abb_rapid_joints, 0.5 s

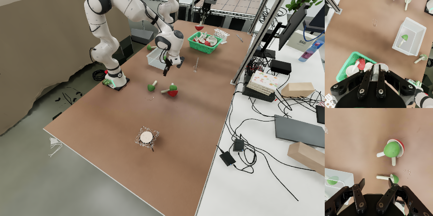R joints 7 6 10 -128 9 120 6, 431 -353 172, -27 6 -96, 11 -99 -9, 80. L joints -33 -10 19 -121 -13 110 59, 470 354 346, -6 -25 -97, -93 -33 14, 19. Camera 851 -1144 874, -31 51 -80, 87 48 -2
T_ROB_R: MoveAbsJ [7.4,6.2,10.4,-128.4,8.6,119.5,6.1], vmax, fine, tool0;
T_ROB_R: g_MoveTo 80.4;
T_ROB_L: MoveAbsJ [-33.3,-10.0,18.7,-121.3,-12.7,110.0,59.5], vmax, fine, tool0;
T_ROB_L: g_MoveTo 18.6;

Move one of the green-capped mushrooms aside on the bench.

T_ROB_R: MoveAbsJ [4.3,2.5,7.5,-141.6,0.3,139.4,-4.9], vmax, fine, tool0;
T_ROB_R: g_MoveTo 79.9;
T_ROB_L: MoveAbsJ [-28.8,5.3,24.1,-103.4,-10.9,93.9,76.7], vmax, fine, tool0;
T_ROB_L: g_MoveTo 0.3;
